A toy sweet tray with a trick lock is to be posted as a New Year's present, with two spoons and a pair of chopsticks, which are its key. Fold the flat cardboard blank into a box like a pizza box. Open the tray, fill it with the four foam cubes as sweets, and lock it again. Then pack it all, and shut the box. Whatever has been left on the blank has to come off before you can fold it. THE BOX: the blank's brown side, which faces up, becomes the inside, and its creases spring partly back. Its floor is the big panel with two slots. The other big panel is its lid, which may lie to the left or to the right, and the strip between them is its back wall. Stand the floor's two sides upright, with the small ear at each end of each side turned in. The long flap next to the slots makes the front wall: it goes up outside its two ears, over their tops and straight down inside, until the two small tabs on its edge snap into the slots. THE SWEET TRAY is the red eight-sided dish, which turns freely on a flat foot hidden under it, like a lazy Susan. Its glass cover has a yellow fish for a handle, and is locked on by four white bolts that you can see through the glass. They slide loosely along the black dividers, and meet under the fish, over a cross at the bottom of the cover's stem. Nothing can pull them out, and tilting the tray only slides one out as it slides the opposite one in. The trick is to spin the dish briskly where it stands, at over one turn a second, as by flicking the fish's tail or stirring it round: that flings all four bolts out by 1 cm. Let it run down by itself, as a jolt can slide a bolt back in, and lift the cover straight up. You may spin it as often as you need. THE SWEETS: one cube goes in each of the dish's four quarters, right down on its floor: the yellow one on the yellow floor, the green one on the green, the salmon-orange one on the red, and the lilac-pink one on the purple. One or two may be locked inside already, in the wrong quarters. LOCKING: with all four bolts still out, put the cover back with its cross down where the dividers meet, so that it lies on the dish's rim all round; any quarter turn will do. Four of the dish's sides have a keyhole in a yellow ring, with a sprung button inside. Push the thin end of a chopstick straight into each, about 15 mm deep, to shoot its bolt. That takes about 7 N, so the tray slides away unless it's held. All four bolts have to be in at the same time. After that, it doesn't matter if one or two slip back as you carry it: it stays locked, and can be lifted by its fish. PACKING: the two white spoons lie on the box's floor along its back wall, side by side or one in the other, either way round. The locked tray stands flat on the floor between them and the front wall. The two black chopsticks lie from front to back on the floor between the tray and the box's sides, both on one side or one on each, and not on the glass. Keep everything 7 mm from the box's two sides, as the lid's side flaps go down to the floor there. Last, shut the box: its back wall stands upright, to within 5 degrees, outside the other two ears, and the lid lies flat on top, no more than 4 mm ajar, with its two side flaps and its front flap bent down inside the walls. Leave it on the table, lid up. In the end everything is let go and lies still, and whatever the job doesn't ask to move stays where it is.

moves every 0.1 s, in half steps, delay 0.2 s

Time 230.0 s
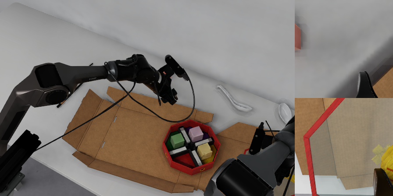C553 R585720353501600505543495590024 L520728431546585525548499412044

L483498565498494500500
L482498569498492500500
L484498575498492498500
L483498561498494500500
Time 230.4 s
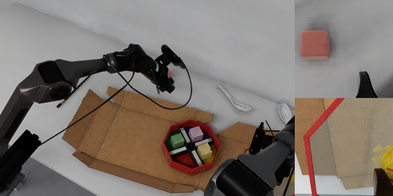C553 R585720353501600505543495590024 L518728444546585527552499415044

L483498555498496500500
L488498545498496500500
L491498539
L489498535498496498500
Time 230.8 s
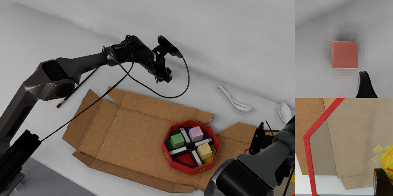C553 R585720353501600505543495590024 L515728454545584529555499417044

L490498529
L492498523
L492498521498498500500
L492498519
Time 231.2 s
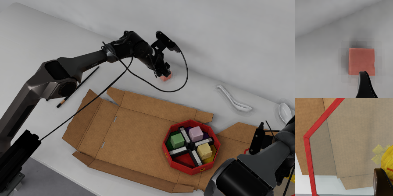C553 R585720353501600505543495590024 L514728459545584530557499418044

L492498519
L492498519498498500500
L493498513
L495498508
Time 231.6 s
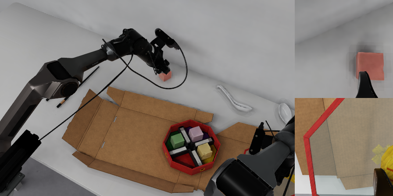C553 R585720353501600505543495590024 L514728462545584530558499418044

L496498504
hold
hold
L496498502
